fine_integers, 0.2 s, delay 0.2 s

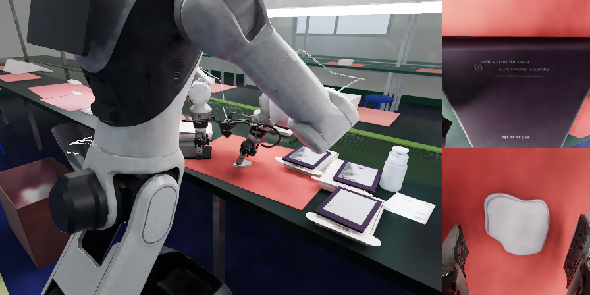R 301 -81 26, -12 40 -91, 95 30 0, 85. L 267 98 5, 0 2 -100, -76 -65 -1, 120. Camera -421 -605 460, 69 60 -40, 66 -76 0
30141,-8101,2642,-16395,-22317,-3655,8514,26691,9775,514,-28433,13071,161,12020

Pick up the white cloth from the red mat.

30161,-8000,1573,-16327,-22339,-3610,8403,26800,9732,198,-28449,13083,151,12020
